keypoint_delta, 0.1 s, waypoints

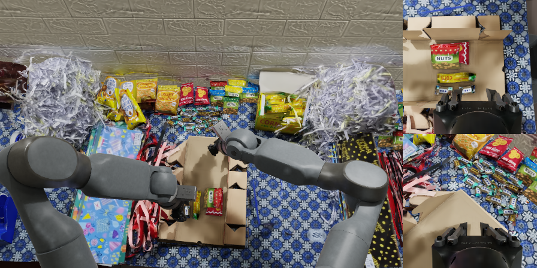R 19 1184 521, -28 88 39, 78 -3 63, 25. L -73 1149 252, 21 98 -3, -11 -1 -99, 49. Camera 1262, -2 90 43, 100 2 0

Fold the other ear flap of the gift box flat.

R530489489487511420484508496 L496506606520495485522494518
